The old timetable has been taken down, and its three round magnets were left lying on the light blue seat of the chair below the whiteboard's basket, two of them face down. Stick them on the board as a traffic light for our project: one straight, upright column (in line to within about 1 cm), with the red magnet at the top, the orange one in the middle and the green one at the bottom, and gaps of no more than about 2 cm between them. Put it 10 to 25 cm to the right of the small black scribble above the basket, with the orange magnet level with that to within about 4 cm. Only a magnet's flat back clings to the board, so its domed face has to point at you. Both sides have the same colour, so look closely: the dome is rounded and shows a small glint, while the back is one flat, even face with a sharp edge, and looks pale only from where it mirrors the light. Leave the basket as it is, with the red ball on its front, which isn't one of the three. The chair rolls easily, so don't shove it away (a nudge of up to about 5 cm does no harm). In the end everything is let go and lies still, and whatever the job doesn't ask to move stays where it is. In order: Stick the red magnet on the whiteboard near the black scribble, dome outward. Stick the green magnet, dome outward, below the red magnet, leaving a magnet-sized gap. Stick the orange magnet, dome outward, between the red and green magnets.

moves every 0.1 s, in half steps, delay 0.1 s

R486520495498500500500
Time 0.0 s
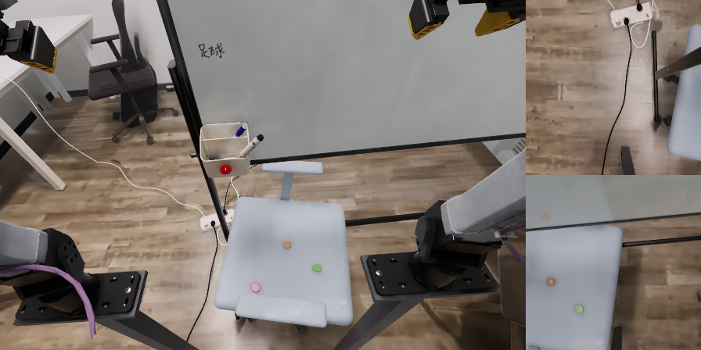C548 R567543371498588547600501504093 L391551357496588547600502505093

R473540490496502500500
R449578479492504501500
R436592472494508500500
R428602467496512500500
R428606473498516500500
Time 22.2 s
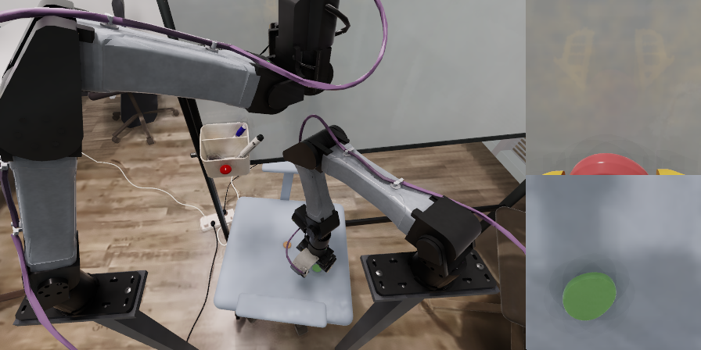C548 R528718345498600502428497570067 L504550393490500599599504510030

R507498492
R504498498
hold
R500500504
R498500504
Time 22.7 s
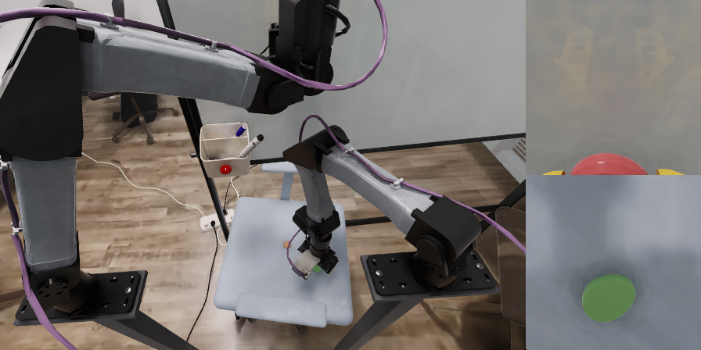C548 R529718343500600500428500570067 L504551393490500599599505510030

R498500504
R498500504
R498500504
R498500504
R498500504
R498500504
R498500504
R498500504
R498500504
R498500504 L504498504
R498500504 L507498509
R498500504 L511498513
R498500504 L513498513
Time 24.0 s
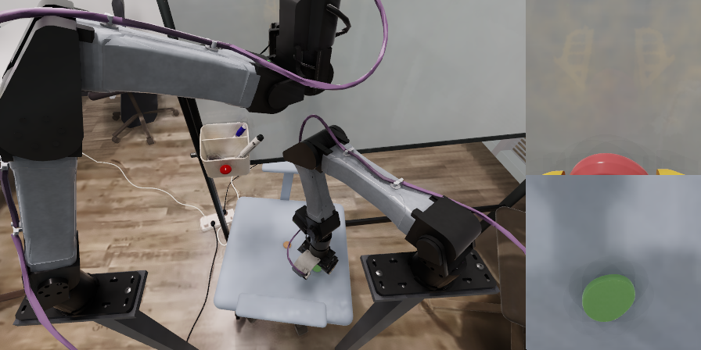C548 R529718343500600500428500569067 L505550393490500599599505510030

R498500504 L513504515
R498500504 L513506517
R498500504 L515504519
R498500504 L513502517
L515502515
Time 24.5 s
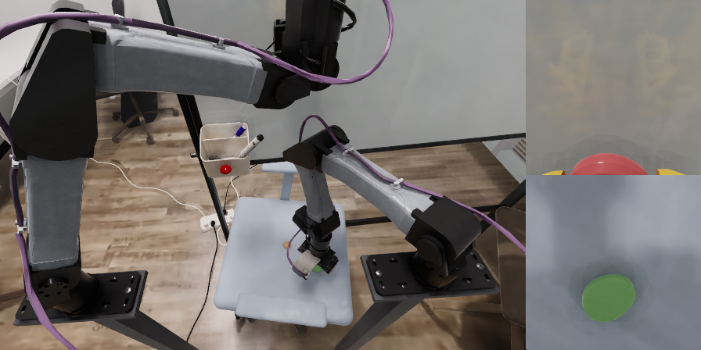C548 R529718343500600500428500569067 L507550395489500599599504511030

L515504517
R498498504 L517504519
L515506515
L513506517
L511506521
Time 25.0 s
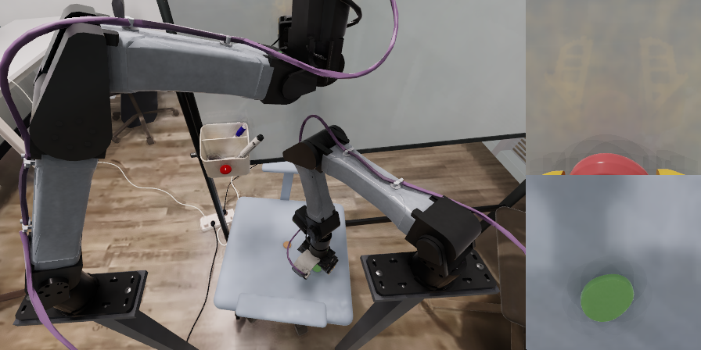C548 R529718344499600500428499569067 L508549397488500599599504512030

L509504519
L507506520
L507506520
L511506521
L511506523
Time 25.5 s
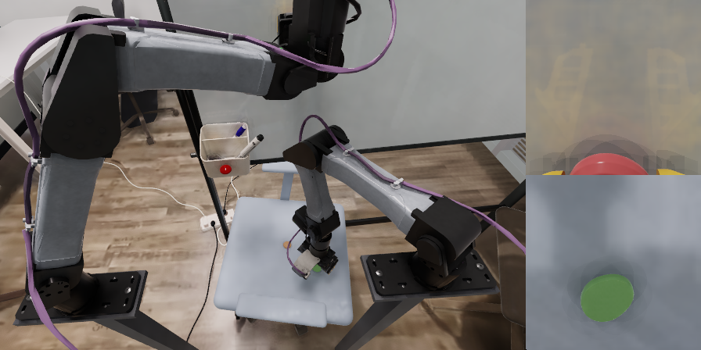C548 R529718344499600500428499569067 L508549400486500599599504514030

L512506523
L512506523500506500500
L500500500500500500500
hold
hold
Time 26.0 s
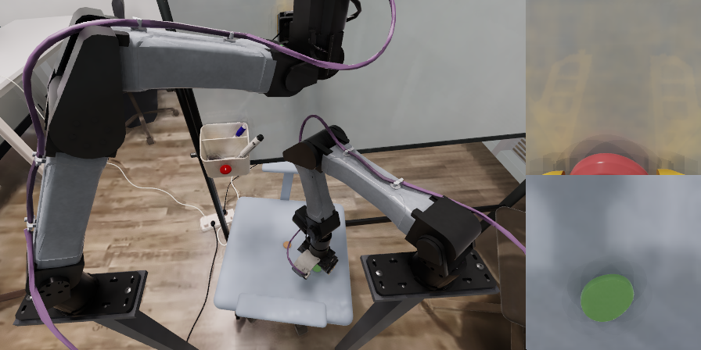C548 R529718344499600500428499569067 L508549401486500599599505514030

hold
R502508500 L500500502500502500519
R504516498 L500500500500500500519
R508534497 L500502502500502500513
R515550489
R519564483 L503502490
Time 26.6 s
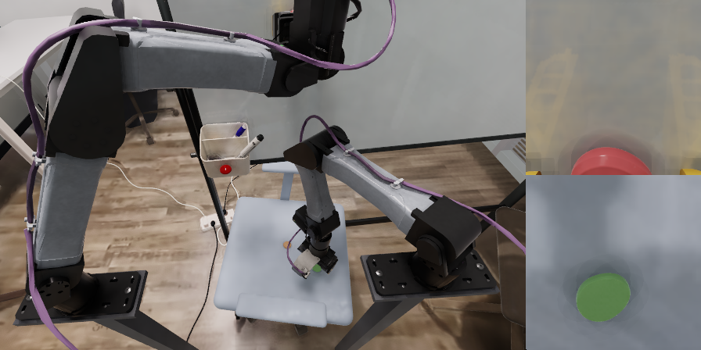C548 R529719345499600501428499570067 L507549401485500599599505515048

R519566479 L503500478
R513554481 L507496462
R511544485 L507482448
R509528487 L505470454505500492500
R509520485 L503458462507500488500
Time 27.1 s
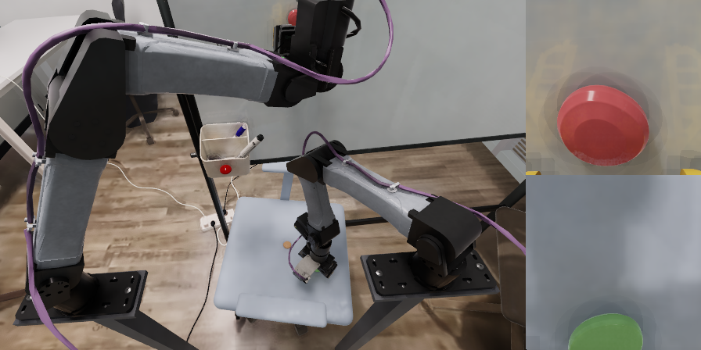C548 R530728344499600502428498570067 L508556399487503599599511513048

R511514481 L492446473507496486500
R511514481 L485448481507496486500
R513514479 L485448481507496486500
R513514479 L487448481507496486500
R511512481 L489456481507496488500
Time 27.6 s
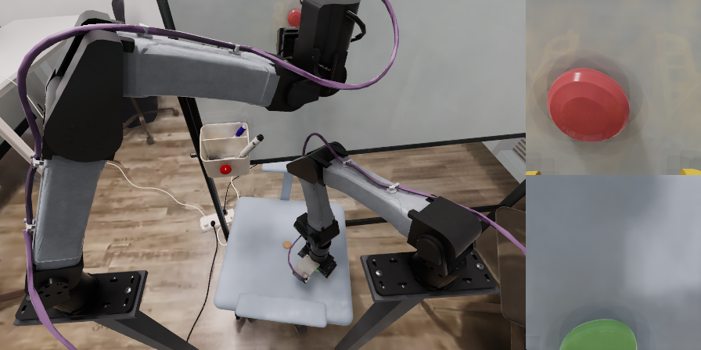C548 R530729344498600502428498570067 L509554397487502599599510512048

R505506490 L495472486505498492500
L501492492
R498500502 L504506500
R498500504 L504510502
L504510502
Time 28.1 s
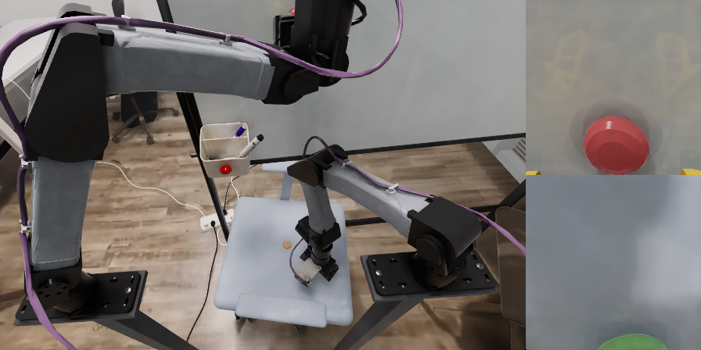C548 R531731342499600500428499569067 L508548395486500599599505514048

L504510502
L504510502
L504508502
L504508502
L504508502
L502508502
L502508502
L504508502
L502508502
L502508502
L504508502
L504508502
L502508502
R500502500 L502508502
R498504500 L502508502
R500506500 L502506502
R502508498 L502506502
R504510494 L502506502
R505512490 L502506502
R500500500500500500500 L502504500
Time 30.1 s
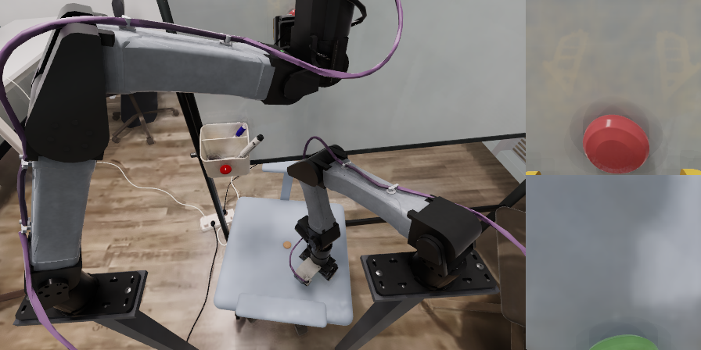C548 R531731343499600501428499569067 L508549395486500599599505514048

hold
R500498500
R500496500
R500494500
R498494504
R498492504
R498490504
R498488504
R498488504
R498488504500500500460
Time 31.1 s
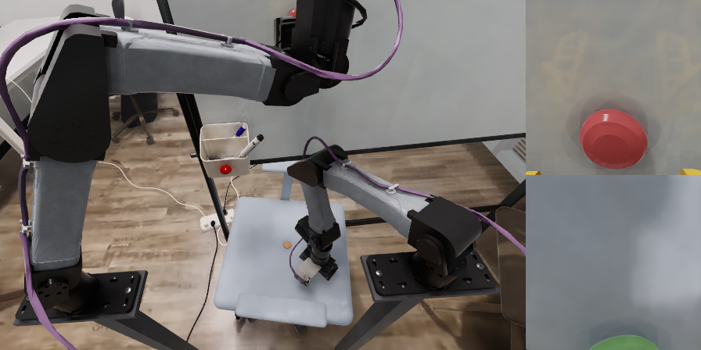C548 R531731343499600501428498569067 L508549395486500599599505514048

R498488502500500500460
R494490506502500500471
R494490506502500500489
R493490512502500502490
R491492515502500502491
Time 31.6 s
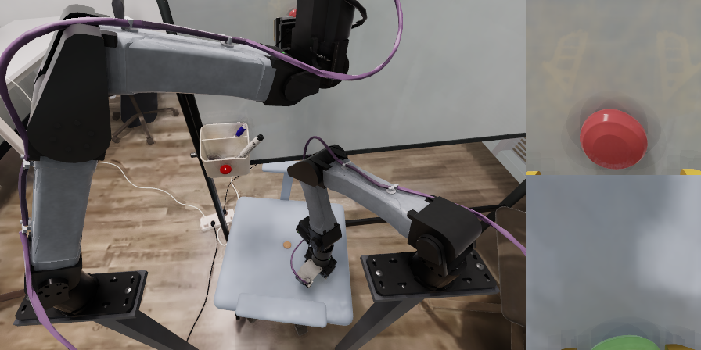C548 R532730342500600500428500569029 L508549395486500599599505514048

R491494513
R493496508
hold
hold
hold
